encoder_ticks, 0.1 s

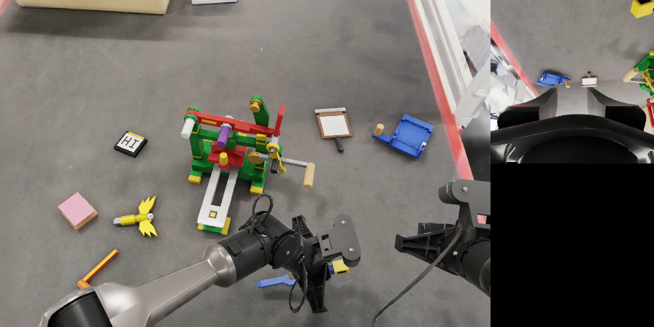R joints -1 60 -52 -1 48 1, 278 -312 231, 61 -1 -79, 3 100 1, 34. L joints -54 126 -100 -19 45 38, 271 -162 76, 10 -48 -87, 99 14 3, 14. Camera 22 -23 795, 56 0 -83, 1 -100 0
2032,2729,1459,2038,2592,2059,34,1428,3480,907,1835,2560,2476,14

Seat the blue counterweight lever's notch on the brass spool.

2032,2729,1459,2038,2592,2059,34,1444,3460,918,1796,2479,2469,0
